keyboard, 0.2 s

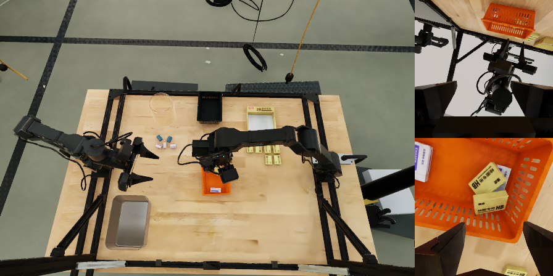R 63 921 298, 3 100 5, -31 -3 95, 50. L -181 808 242, 96 21 -17, 12 25 96, 80. Camera 1009, 0 92 40, 100 0 0

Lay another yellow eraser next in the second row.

R> a7 f4 s5 q1 l1
